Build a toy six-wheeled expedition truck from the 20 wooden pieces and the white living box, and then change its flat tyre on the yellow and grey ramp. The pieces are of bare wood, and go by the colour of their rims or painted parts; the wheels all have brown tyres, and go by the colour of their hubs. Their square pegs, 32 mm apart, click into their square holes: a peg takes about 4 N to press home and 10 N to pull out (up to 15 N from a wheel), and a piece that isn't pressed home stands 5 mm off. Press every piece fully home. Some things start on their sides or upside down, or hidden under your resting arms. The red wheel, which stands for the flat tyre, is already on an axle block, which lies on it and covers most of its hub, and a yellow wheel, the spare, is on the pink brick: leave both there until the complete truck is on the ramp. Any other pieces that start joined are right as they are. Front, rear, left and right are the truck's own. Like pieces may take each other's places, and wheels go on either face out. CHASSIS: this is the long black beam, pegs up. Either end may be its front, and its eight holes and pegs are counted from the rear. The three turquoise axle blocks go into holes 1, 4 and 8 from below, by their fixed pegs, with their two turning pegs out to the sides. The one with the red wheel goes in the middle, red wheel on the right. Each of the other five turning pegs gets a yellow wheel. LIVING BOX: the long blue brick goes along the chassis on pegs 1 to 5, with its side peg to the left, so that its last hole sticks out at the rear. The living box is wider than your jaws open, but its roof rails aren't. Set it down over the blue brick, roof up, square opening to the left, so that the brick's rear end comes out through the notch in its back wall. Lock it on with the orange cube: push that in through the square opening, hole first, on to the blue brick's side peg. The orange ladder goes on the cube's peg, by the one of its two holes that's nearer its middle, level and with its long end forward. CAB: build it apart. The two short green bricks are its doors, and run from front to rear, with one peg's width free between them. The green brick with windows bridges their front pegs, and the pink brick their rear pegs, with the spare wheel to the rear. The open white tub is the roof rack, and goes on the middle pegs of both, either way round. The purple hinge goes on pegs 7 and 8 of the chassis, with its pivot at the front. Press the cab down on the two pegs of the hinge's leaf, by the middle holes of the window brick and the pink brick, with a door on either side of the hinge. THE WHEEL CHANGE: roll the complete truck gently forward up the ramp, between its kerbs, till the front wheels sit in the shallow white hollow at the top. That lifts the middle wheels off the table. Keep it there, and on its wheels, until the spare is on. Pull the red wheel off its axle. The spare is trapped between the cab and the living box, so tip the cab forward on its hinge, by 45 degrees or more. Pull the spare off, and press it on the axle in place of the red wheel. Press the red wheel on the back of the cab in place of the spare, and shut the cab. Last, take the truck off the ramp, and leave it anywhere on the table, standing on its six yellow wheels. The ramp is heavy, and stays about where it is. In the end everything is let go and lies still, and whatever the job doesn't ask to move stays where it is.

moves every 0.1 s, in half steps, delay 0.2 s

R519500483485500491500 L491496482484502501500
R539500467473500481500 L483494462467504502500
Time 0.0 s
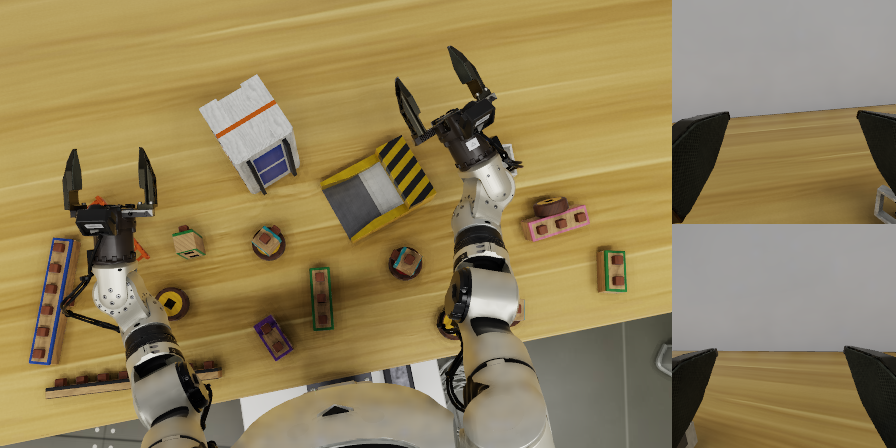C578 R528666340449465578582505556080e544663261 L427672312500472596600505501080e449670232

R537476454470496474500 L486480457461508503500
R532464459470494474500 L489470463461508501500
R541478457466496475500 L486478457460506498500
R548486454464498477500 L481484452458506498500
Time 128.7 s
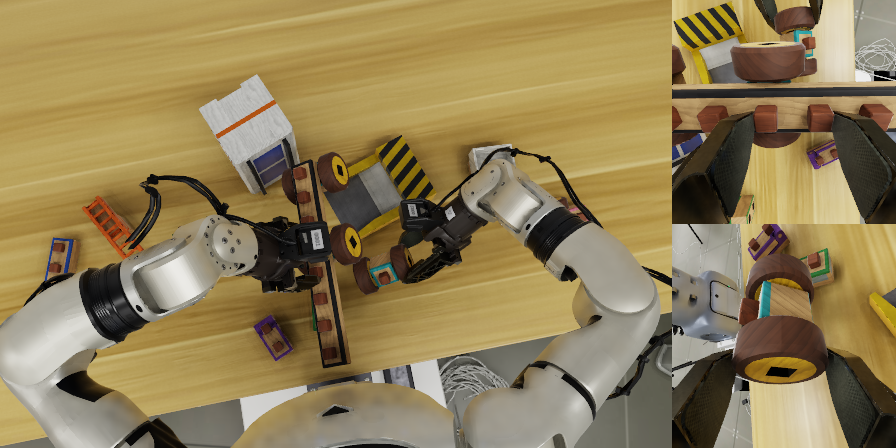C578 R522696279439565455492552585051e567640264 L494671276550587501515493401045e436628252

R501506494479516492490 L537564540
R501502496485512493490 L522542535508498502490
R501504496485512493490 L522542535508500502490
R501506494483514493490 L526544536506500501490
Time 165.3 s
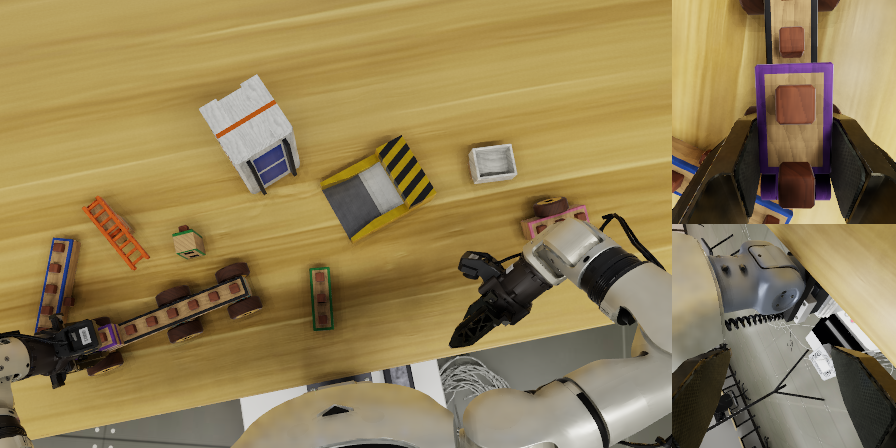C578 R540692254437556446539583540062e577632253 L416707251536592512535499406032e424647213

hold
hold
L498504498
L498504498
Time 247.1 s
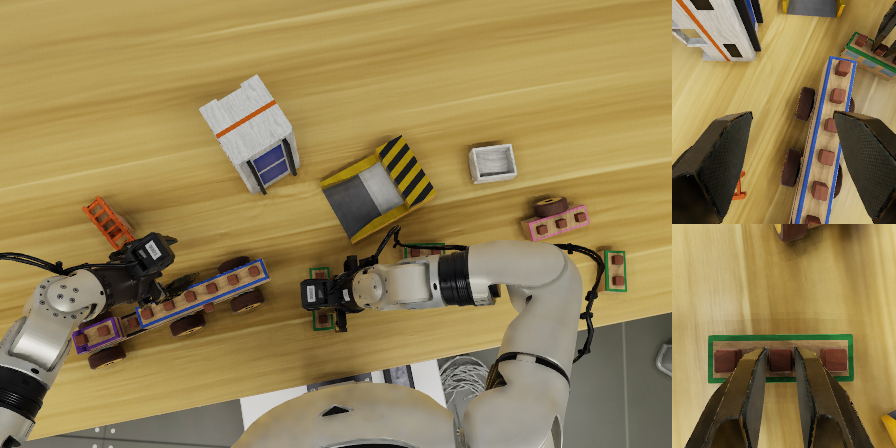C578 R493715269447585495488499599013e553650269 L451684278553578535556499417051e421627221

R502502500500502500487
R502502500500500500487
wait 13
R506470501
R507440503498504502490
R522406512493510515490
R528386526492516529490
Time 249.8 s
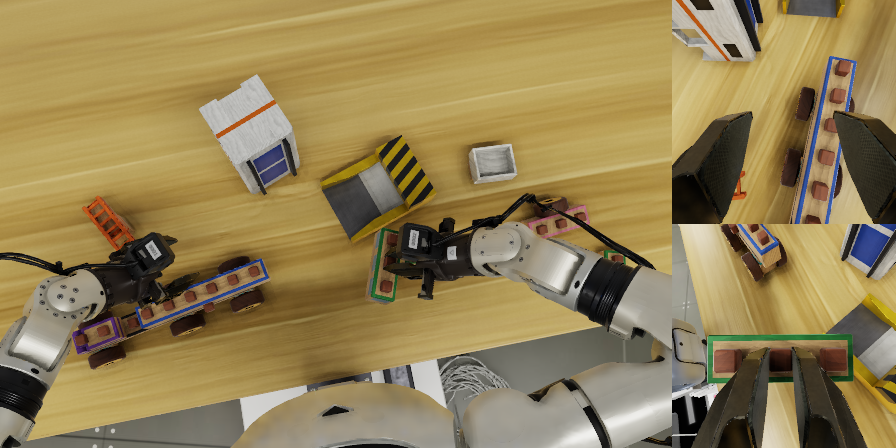C578 R517681280427568502515513598013e578623251 L451684278553578535556499417051e421627221

R572406561504532533490
R578414562504536531490
R575428555505534525490
R574440549506530520490
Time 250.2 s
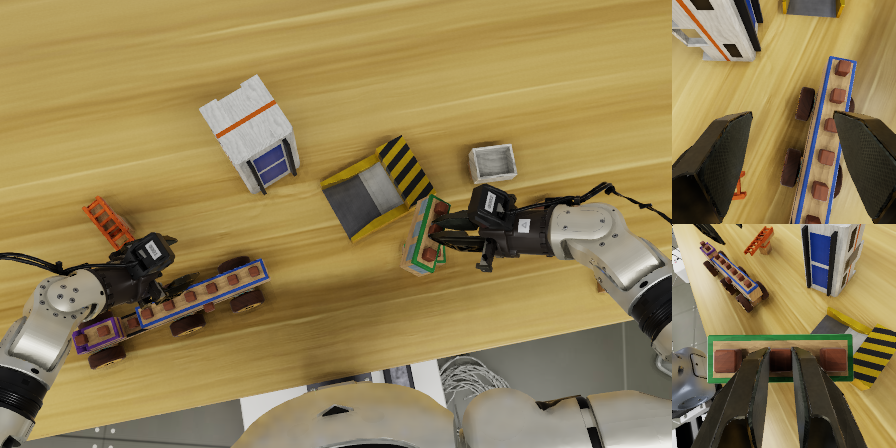C578 R532665289416552516531521593013e579615242 L451684278553578535556499417051e421627221

R571448544507528516490
R575456543508528512490
R580460540508528510490
R582462538509528508490
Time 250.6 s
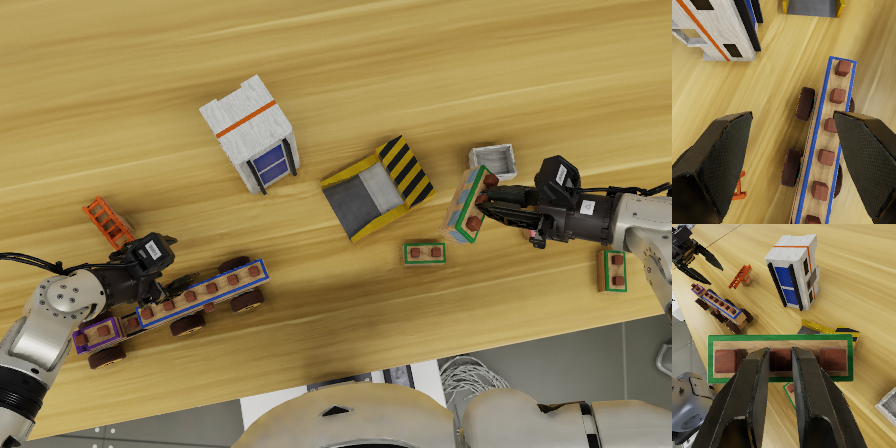C578 R544658295415544530544526586013e579614239 L451684278553578535556499417051e421627221

R557470529509520504490
R562476526508520502490
R571480524506522501490
R588480527506528501490
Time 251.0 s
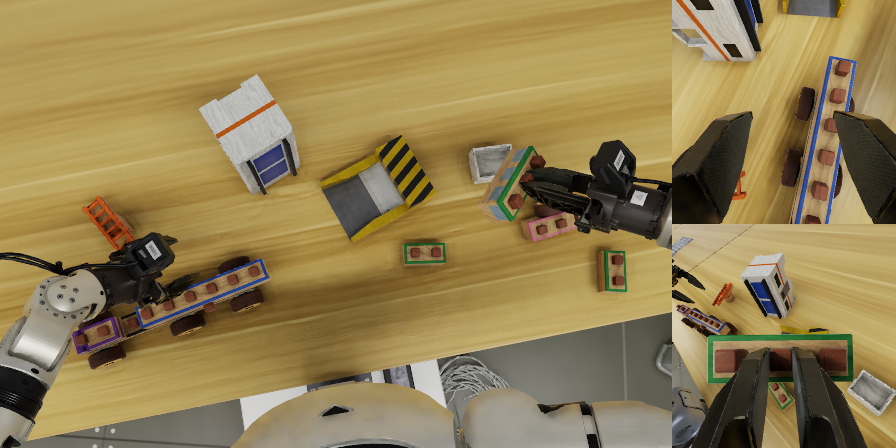C578 R555655299418541540553527581013e579614239 L451684278553578535556499417051e421627221

R561482520508520500490
R564490514507520497490
R573496512505522495490
R591498513505528493490
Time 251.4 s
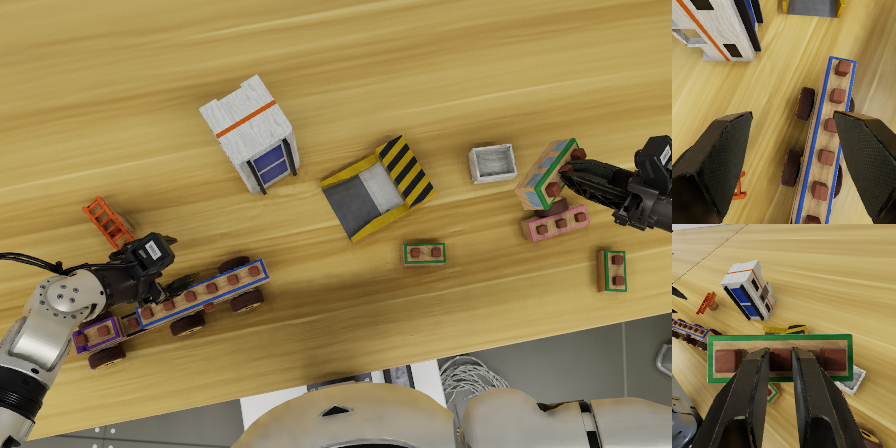C578 R565654301423541549561528574013e579615240 L451684278553578535556499417051e421627221

R565492510507520495490
R564498504505520493490
R571508499504522489490
R586516496503528486490
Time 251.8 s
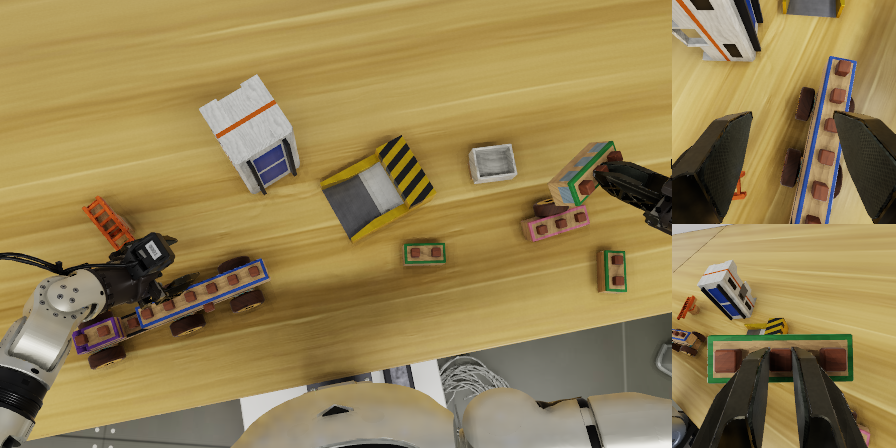C578 R577657302430543557571528565013e580617241 L451684278553578535556499417051e421627221

R563504500504520489490
R557498501508518489490
R559498499509518487490
R571510491505522483490
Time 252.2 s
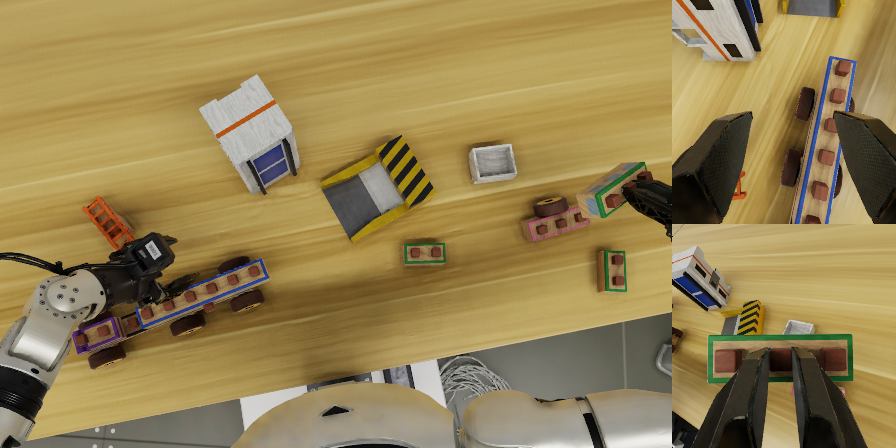C578 R588664298441550563580527554013e581620242 L451684278553578535556499417051e421627221

R548488507511514486490
R547500497505516485490
R554514486499518482490
R559526477496522479490
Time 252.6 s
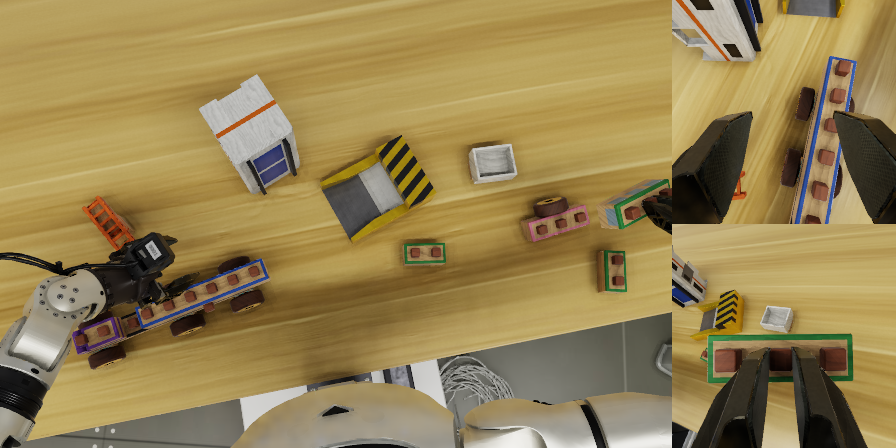C578 R596668295449555566586525545013e581623240 L451684278553578535556499417051e421627221

R555524478494522477490
R550528475493524474490
R533514488496516481490
R525510495499514482490
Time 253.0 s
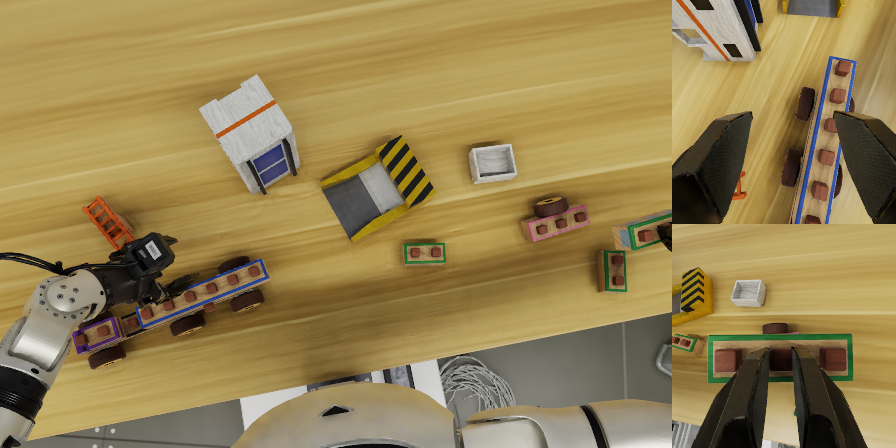C578 R606679285467568565594519528013e582624237 L451684278553578535556499417051e421627221

R527520487496516479490
R527526477492516480490
R514522489493514482490
R511526486491516482490
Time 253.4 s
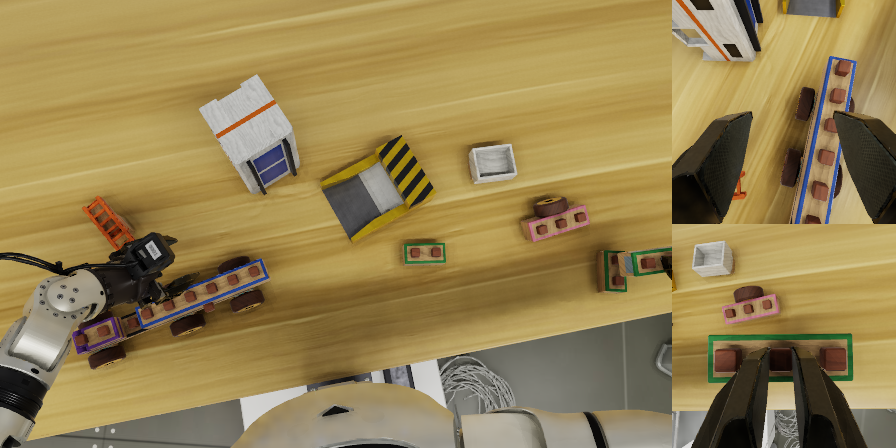C578 R610685278478575562598514517013e582622235 L451684278553578535556499417051e421627221

R510528480491516482490
R501520496499510485490
R495514503502506488490
R496514499500504490490
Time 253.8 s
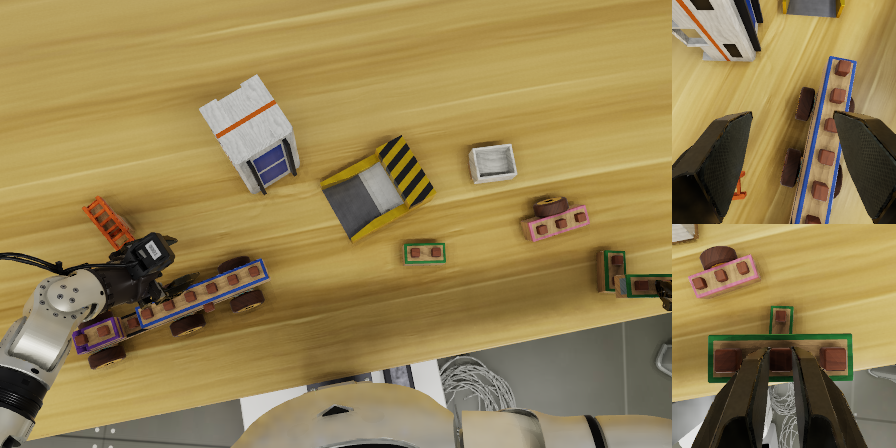C578 R611692272492582556600507505013e582620233 L451684278553578535556499417051e421627221

R499512496498504491490
R500508498500502492490
R503508494500502492490e503504482
R505506493500502492490e505506476
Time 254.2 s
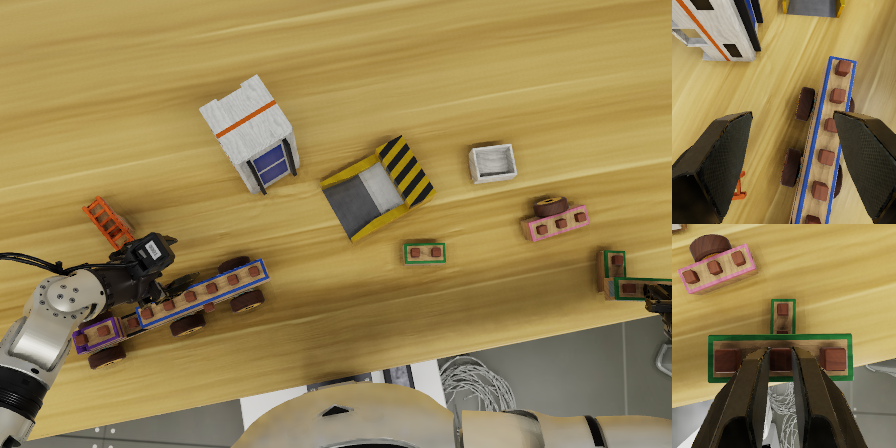C578 R608695270495583555600505501013e582620232 L451684278553578535556499417051e421627221

R504504501499500494490
R500500512501498494490
R504504501499500494490
R506500499501500494490
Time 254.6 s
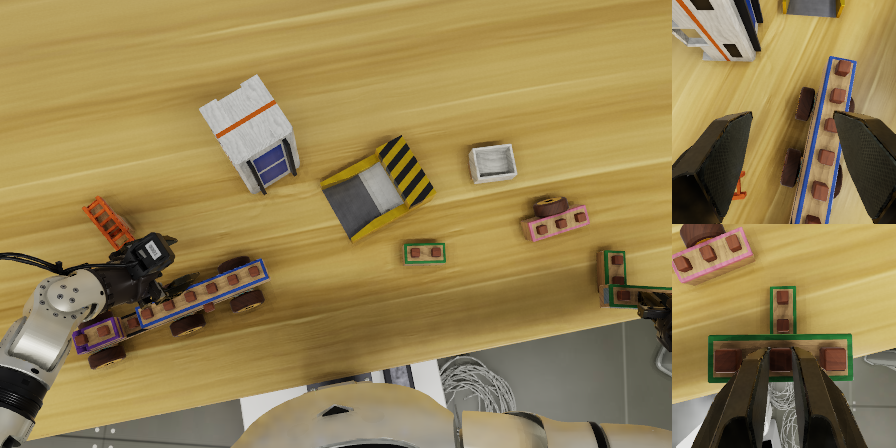C578 R608697268498585553600503499013e583620230 L451684278553578535556499417051e421627221

R507498503503500494490e502504488
R509496504e502502490
R509494506
R509492506
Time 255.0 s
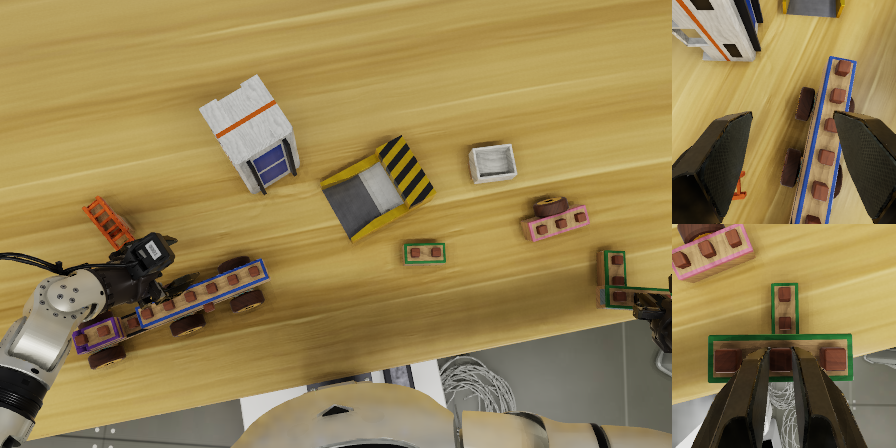C578 R607698268498585553600503498013e583621229 L451684278553578535556499417051e421627221

R509492506
R509494508
R505496505
R504498501
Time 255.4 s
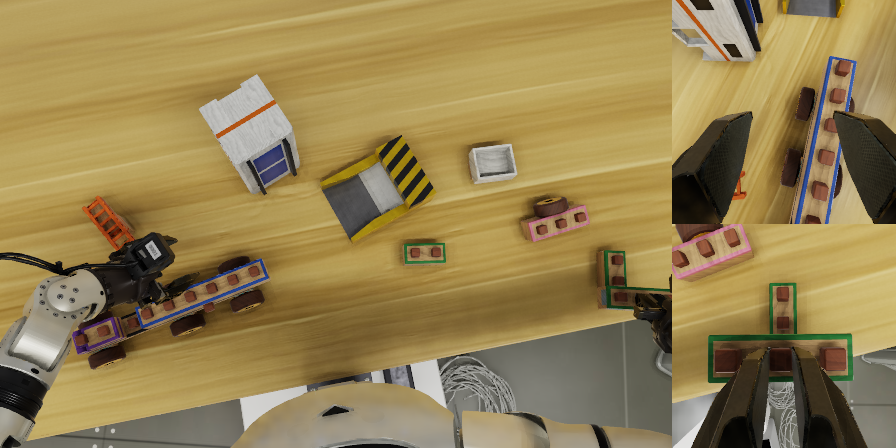C578 R608698268499584554600502499013e583621229 L451684278553578535556499417051e421627221

R503500496
hold
hold
R514504513
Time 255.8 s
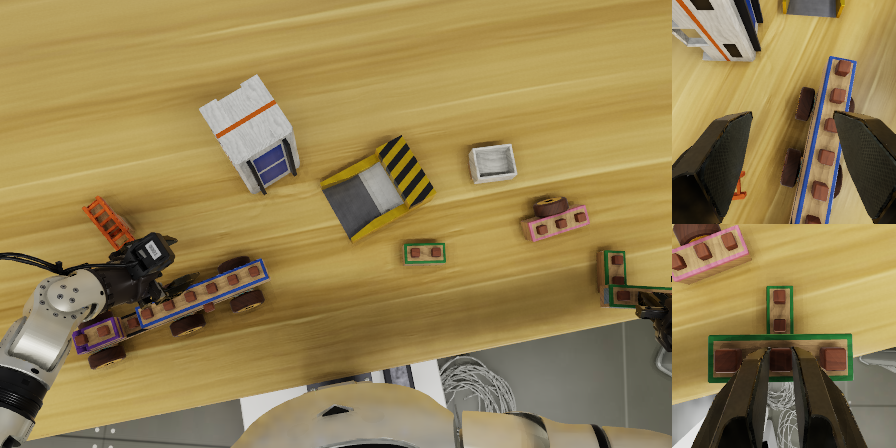C578 R609697268500584554600501499013e583622229 L451684278553578535556499417051e421627221

R526508525498500498490
R526514505492502498490
R529520487486502497490
R525516495490502498490
R526512505494502499490
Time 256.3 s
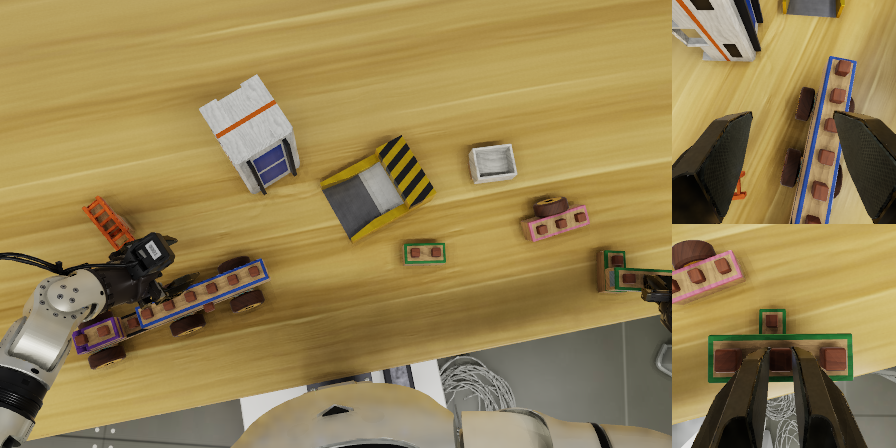C578 R612698273500584555600500499013e583626229 L451684278553578535556499417051e421627221

R520510494492502498490
R516512493493500497490
R511514496494500499490
R510516502
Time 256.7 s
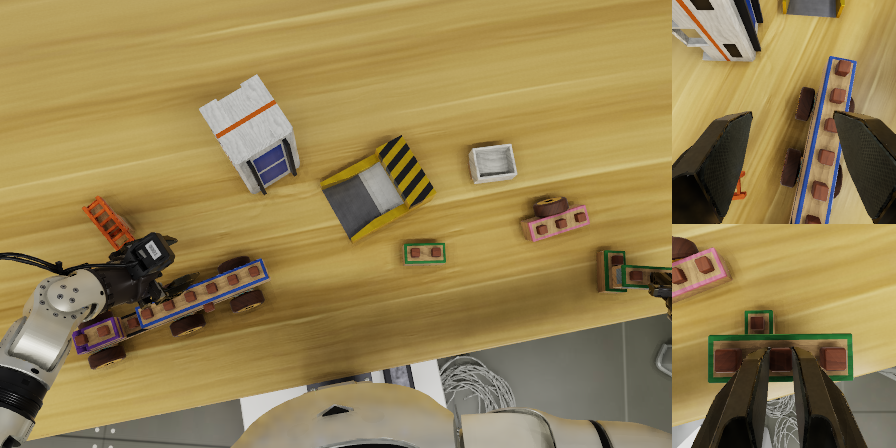C578 R615700275501584554600500498013e584631230 L451684278553578535556499417051e421627221

R509512496
R505512493
R503514494
R500514498
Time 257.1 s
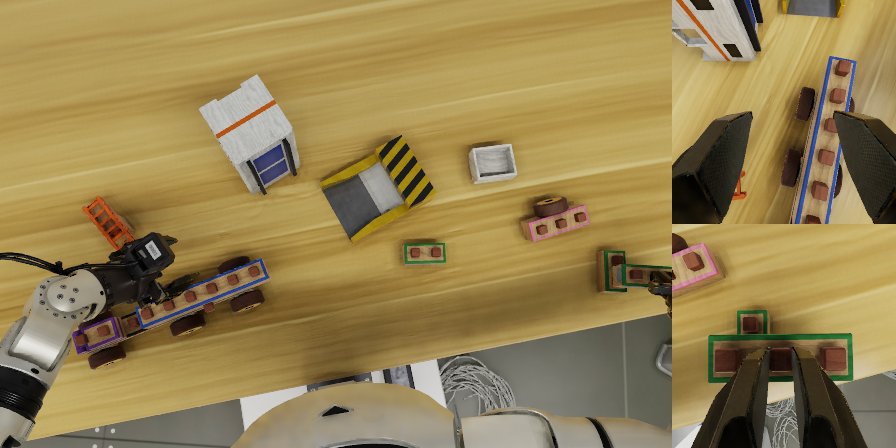C578 R616702275501585553600500498013e583634231 L451684278553578535556499417051e421627221

R503508496
hold
hold
hold
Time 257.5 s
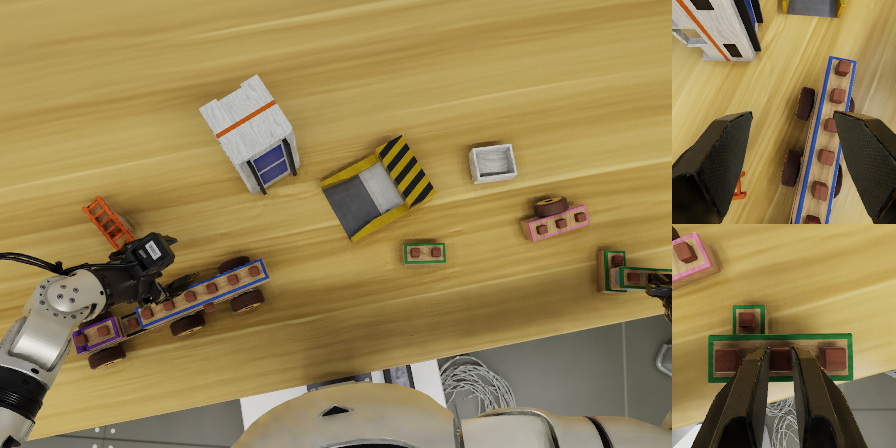C578 R616704275501585553600500498013e583636231 L451684278553578535556499417051e421627221

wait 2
R498500500500498498490
R498502500
R498504502
R502504502
R502508500
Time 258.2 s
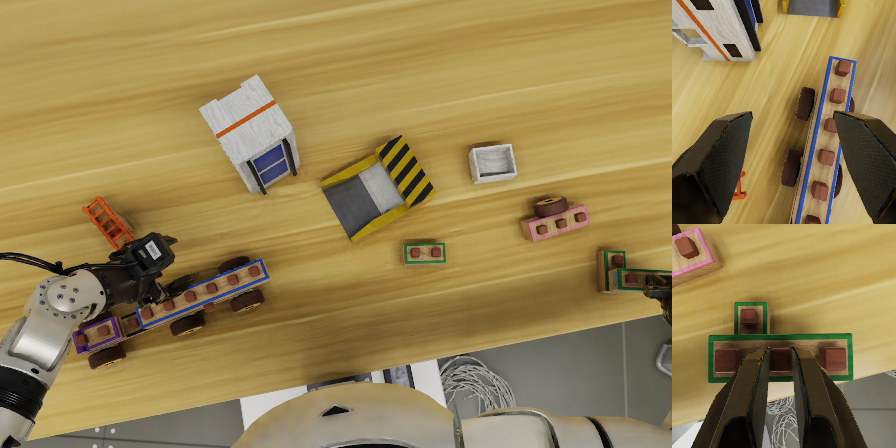C578 R616704275500585552600500499013e583636231 L451684278553578535556499417051e421627221

R500510498
R501514494
R499514494
R500514492
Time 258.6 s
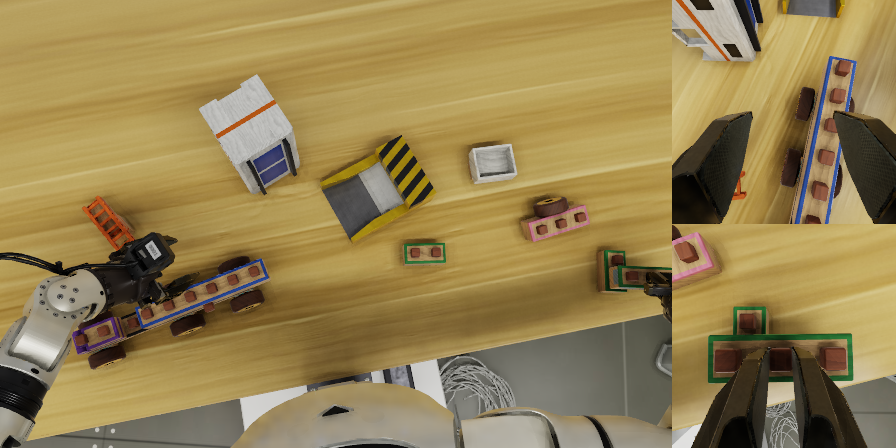C578 R616704276501585553600499500013e583636231 L451684278553578535556499417051e421627221

R498512489
R498512489
R498512489
R498512491
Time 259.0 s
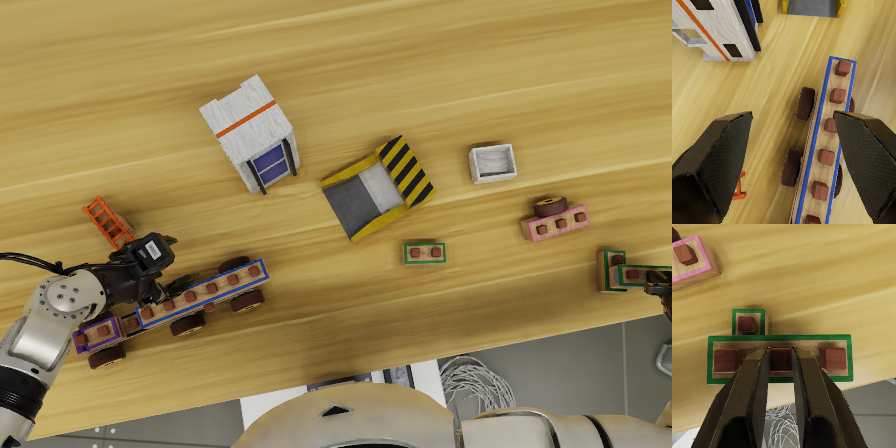C578 R616704276501584554600499500013e583637232 L451684278553578535556499417051e421627221

R496512489
R498512489
R496510489
R496510489
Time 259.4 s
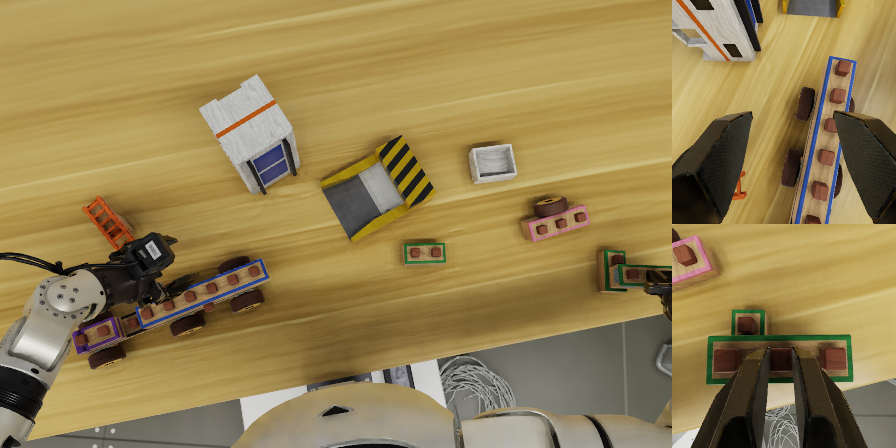C578 R616705276501584554600499500013e583637232 L451684278553578535556499417051e421627221

R496510491
R496510491
R496510491
R498498491
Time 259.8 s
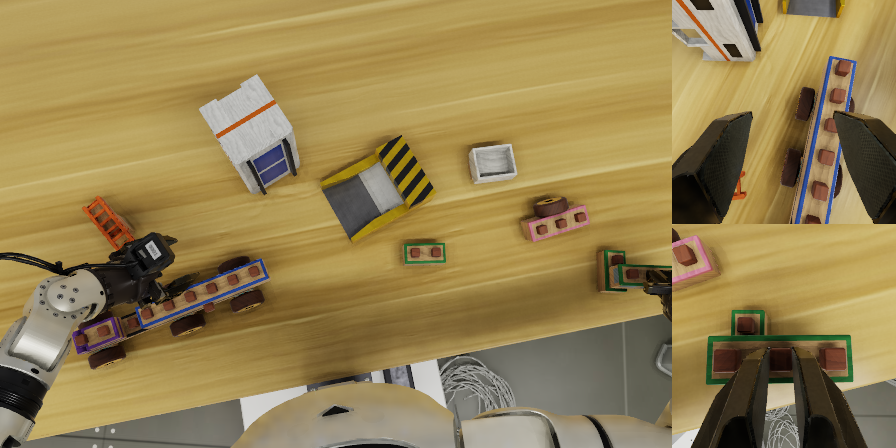C578 R616705276501584554600498501013e583637232 L451684278553578535556499417051e421627221

R498486491
R497490493
R498490508
R500494512
R501494506
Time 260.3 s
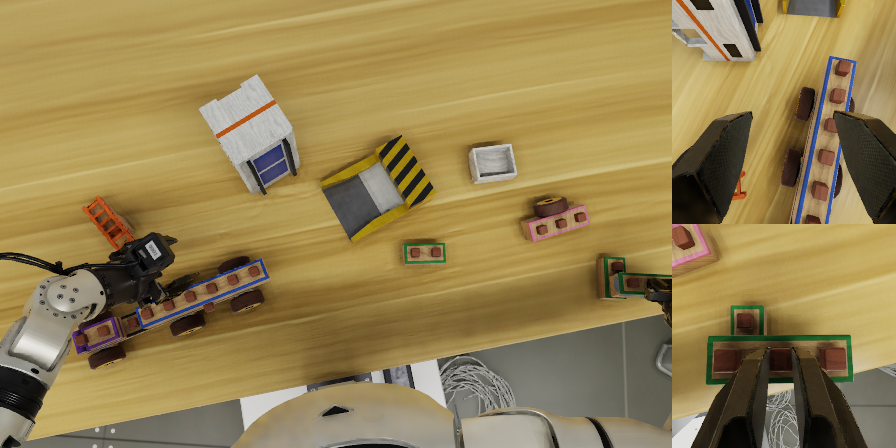C578 R616704274501586551600499500013e583635231 L451684278553578535556499417051e421627221

R501494506
R501494506
R500494508
R501494504
R502496502
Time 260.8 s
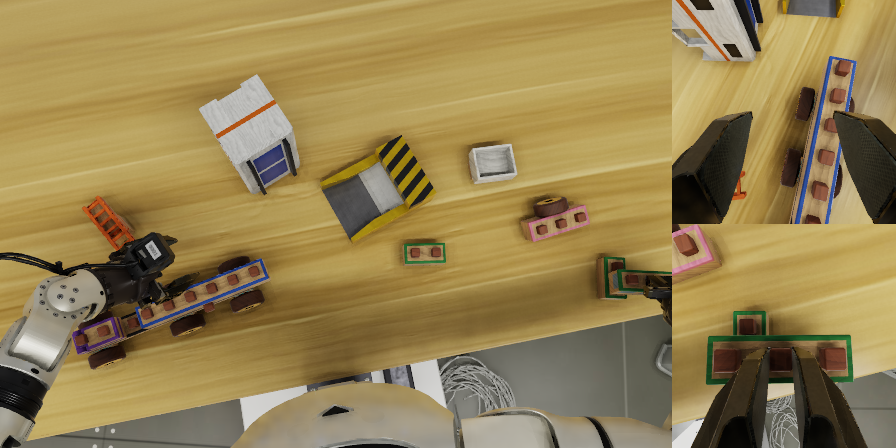C578 R616704274501586552600499500013e583635231 L451684278553578535556499417051e421627221

R502498502
R502498502
hold
hold
